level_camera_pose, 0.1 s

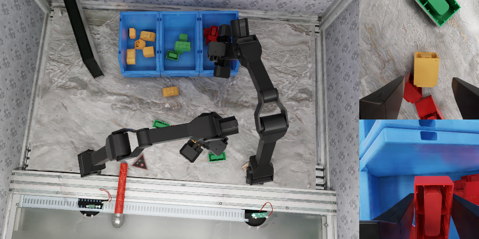R 133 1126 494, -44 83 33, 11 -31 94, 29. L 78 1144 162, 0 100 -1, -63 -1 -77, 47. Camera 1223, 0 98 20, 100 0 0
R533781374456583533511469594029 L519786291500600499437499423047

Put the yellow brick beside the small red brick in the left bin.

R533782374456584533510469594000 L519788291501600499437499423047
